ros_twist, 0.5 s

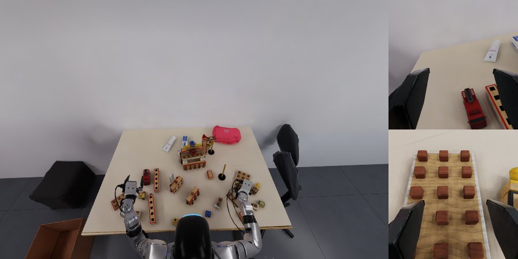R 374 -327 48, 79 -35 -50, -40 -92 0, 59. L 319 311 235, 99 9 -6, 7 -97 -24, 62. Camera -61 -8 1004, 70 1 -72, 2 -100 1

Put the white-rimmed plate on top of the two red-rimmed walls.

right_twist: {linear: {x: 0.000, y: 0.000, z: 0.000}, angular: {x: 0.00, y: 0.00, z: 0.00}}
right_gripper: {position: 0.061}
left_twist: {linear: {x: -0.040, y: 0.052, z: -0.052}, angular: {x: -0.32, y: 0.06, z: 0.19}}
left_gripper: {position: 0.063}
